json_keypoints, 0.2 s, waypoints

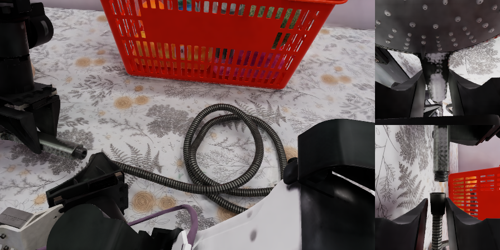R 206 176 58, 74 64 -22, 34 -7 94, 24. L 246 288 58, -42 5 -91, 88 -23 -42, 31. Camera -7 18 455, 62 4 -78, 9 -100 2
{"right": {"points": [117.3, 98.8, 84.6, 198.1, 177.1, 37.4, 213.1, 174.1, 78.8]}, "left": {"points": [296.1, 282.1, 166.6, 268.1, 282.5, 47.2, 223.6, 294.1, 68.4]}}

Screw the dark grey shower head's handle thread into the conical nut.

{"right": {"points": [118.5, 94.8, 89.5, 206.7, 169.4, 55.4, 212.5, 168.6, 74.6]}, "left": {"points": [296.0, 282.1, 166.6, 254.4, 286.2, 53.7, 236.8, 290.7, 62.1]}}
